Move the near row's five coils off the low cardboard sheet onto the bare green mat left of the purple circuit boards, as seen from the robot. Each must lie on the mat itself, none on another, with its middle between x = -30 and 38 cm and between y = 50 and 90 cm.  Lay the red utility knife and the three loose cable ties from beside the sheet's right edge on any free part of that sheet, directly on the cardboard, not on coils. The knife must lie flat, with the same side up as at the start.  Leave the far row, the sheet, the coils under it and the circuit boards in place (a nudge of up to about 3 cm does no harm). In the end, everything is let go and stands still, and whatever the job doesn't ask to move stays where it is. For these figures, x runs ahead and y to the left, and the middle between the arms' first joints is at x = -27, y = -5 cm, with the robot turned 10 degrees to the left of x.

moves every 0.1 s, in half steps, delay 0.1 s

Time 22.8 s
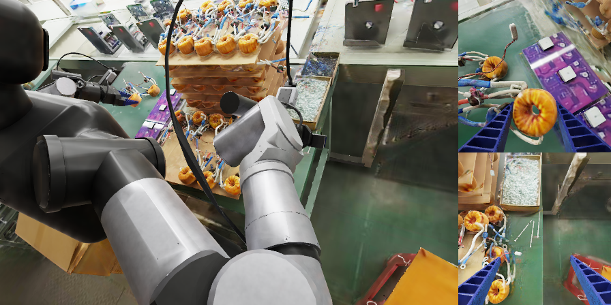C553 R503636347521581554593500463104e491558249 L327656456545576547569504428061e276575366

L313528600507420496490e520550503
L317538567505424494490e523548506
L330542540505430494490e523544506
L352544515503438495490e523538506
L382542497501450496490e521530506
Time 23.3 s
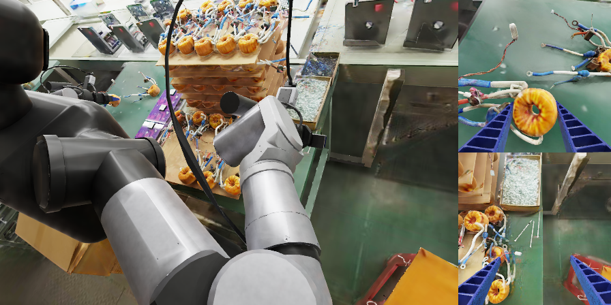C553 R503636347521581554593500463104e491558249 L281666474506572569599502488061e281587367

L416532492501464496490e516522506
L453518495501480498490e509512503
L482504501502492499490e505504503
L497496505
L499496504
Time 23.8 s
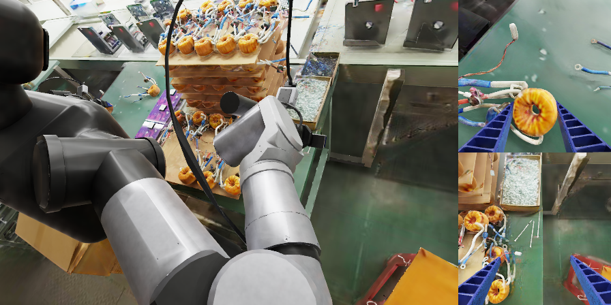C553 R503636347521581554593500463104e491558249 L266673472492572569599500511061e284592367

L499496504
L499496504
L499496504
L501496504
L501496502
hold
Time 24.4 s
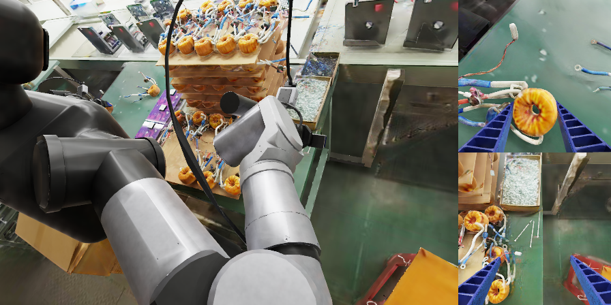C553 R503636347521581554593500463104e491558249 L266673473493572569599499511061e284592367

hold
L496498501
L496498501
L496498501
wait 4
L499512502
L501528502
L503534497
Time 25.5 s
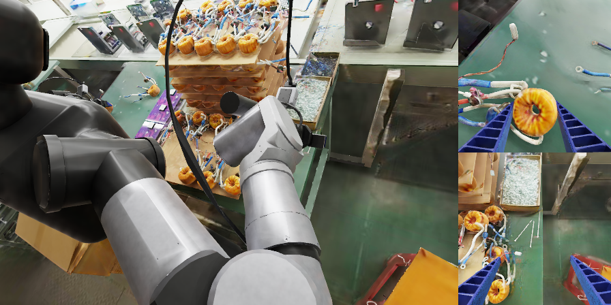C553 R503636347521581554593500463104e491558249 L265674473492571570599500511061e285592368

L501528496
L500516500
L504512499
L504506499498500501525
L504504499498500501525
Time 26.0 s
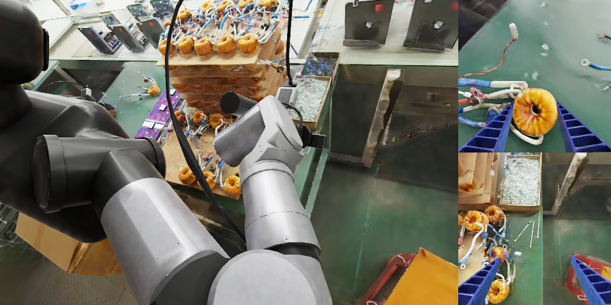C553 R503636347521581554593500463104e491558249 L265678473492572569599500511062e288595370

L502504499500500500521
L503506495
L503508495
L502508493
L502508493
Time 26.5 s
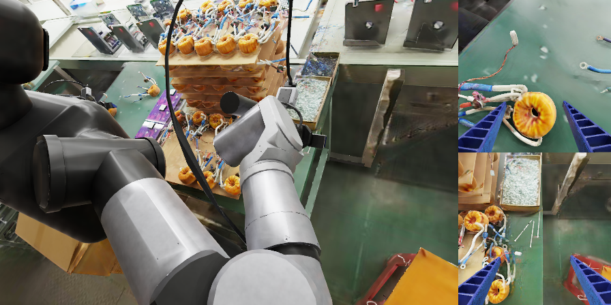C553 R503636347521581554593500463104e491558249 L265678474492571570599500511085e287594369

L509470474498502499500
L513430452
L537422449500512500500
L566436449501520496500
L577444450500522494500
